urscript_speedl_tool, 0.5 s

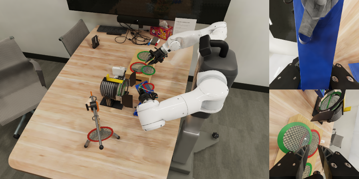R 100 873 1155, -73 68 -8, -67 -74 -8, 27. L 30 912 886, -32 21 92, 32 94 -11, 21. Camera 1042, 0 71 70, 100 0 0

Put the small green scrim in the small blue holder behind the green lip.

speedl(in_tool([0.068, -0.150, -0.079, -0.75, 0.09, -0.12]), a=5) # right
rq_move(168) # right
speedl(in_tool([0.000, 0.000, 0.000, 0.00, 0.00, 0.00]), a=5) # left
rq_move(255) # left
